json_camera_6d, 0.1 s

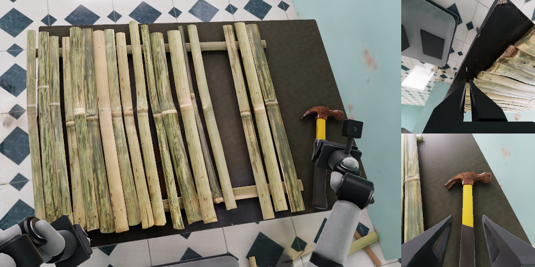R 353 33 938, -1 -38 92, 98 20 9, 59. L -264 241 757, 13 19 97, -55 -81 23, 7. Camera 870, 16 -35 -92
{"right": {"position": [0.353, 0.033, 0.938], "rotation": [0.216, -0.902, -0.373, 0.976, 0.195, 0.093], "gripper": 0.059}, "left": {"position": [-0.264, 0.241, 0.757], "rotation": [-0.828, 0.561, -0.003, -0.546, -0.805, 0.231], "gripper": 0.007}}

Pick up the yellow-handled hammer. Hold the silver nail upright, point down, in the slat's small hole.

{"right": {"position": [0.352, 0.021, 0.944], "rotation": [0.202, -0.902, -0.381, 0.979, 0.181, 0.091], "gripper": 0.058}, "left": {"position": [-0.263, 0.244, 0.766], "rotation": [-0.833, 0.553, -0.002, -0.537, -0.807, 0.246], "gripper": 0.009}}
